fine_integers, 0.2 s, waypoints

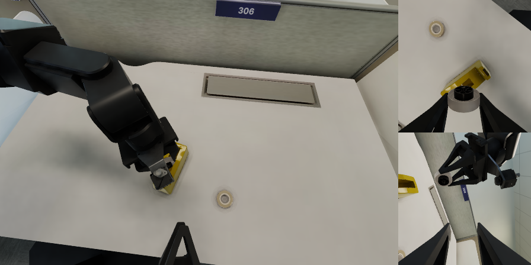R 417 23 204, 43 90 10, 16 -19 97, 35. L 429 164 191, 12 -28 -95, -99 -11 -9, 39. Camera 452 38 549, 20 40 -89, 91 -41 2
41734,2329,20408,6659,18872,22082,3540,42873,16420,19077,22138,-20025,4180,3869

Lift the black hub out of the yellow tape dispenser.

42017,4300,20216,4898,19803,21597,3497,43420,15916,19345,20772,-21143,3324,3346
